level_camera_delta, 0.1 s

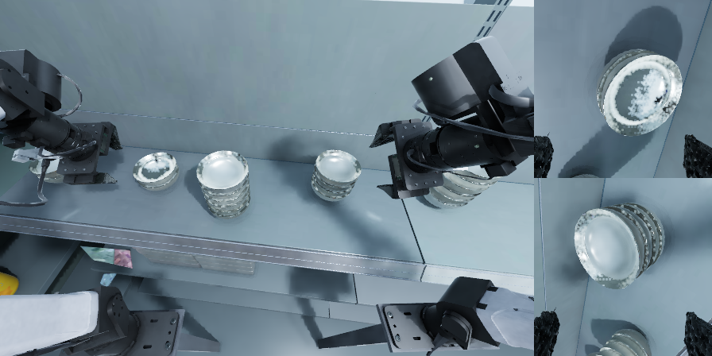R 226 296 281, -13 83 54, 14 56 -82, 80. L -340 354 329, 0 92 39, -4 -39 92, 80. Camera 527, 1 77 64, 100 -2 0

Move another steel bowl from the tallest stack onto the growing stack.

R544513492491506495501 L537488470495505502501
